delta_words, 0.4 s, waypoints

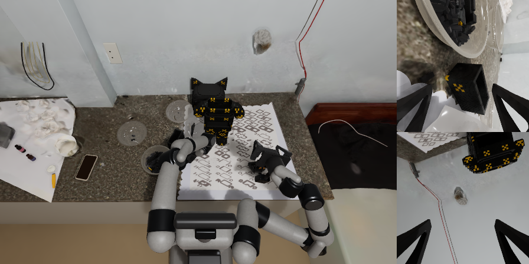R 259 715 399, -1 36 93, -96 -27 9, 89. L -101 1081 576, -78 52 35, -34 -82 47, 85. Camera 1140, 0 84 54, 100 0 0

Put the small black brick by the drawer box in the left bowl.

R right 0 tipaway 0 open 1 L left 3 up 3 near 3 tipaway 9 ccw 11 tipright 11 close 23
